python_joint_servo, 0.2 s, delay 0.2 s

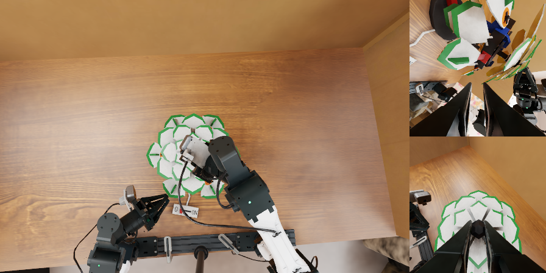R joints 29 93 105 -62 -20 -21, 327 -5 333, 39 60 -70, 84 -54 0, 20. L joints -13 32 30 -26 44 -101, 190 90 232, 50 -80 -34, 58 2 81, 19. Camera 271 -28 1115, 12 -2 -99, -4 -100 1
right.servo_j([0.502, 1.621, 1.840, -1.087, -0.356, -0.369])
right.gripper.move(0.020)
left.servo_j([-0.218, 0.563, 0.531, -0.447, 0.763, -1.761])
left.gripper.move(0.019)

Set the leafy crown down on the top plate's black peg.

right.servo_j([0.507, 1.602, 1.775, -1.044, -0.361, -0.369])
right.gripper.move(0.000)
